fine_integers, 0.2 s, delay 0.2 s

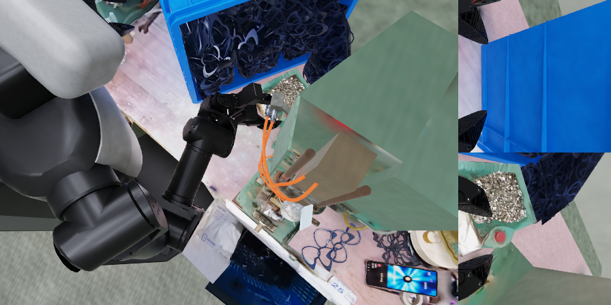R 492 -119 104, 75 -33 -58, -43 -90 -4, 56. L 267 341 254, 79 -21 -58, -26 -97 0, 92. Camera 152 -336 1059, 14 20 -97, 82 -57 0
49231,-11878,10354,25782,-6051,13489,5603,26713,34137,25439,26704,-3478,13745,9240

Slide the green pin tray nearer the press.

51251,-13139,9112,26088,-6122,12997,5436,26713,34137,25439,26704,-3478,13745,9240
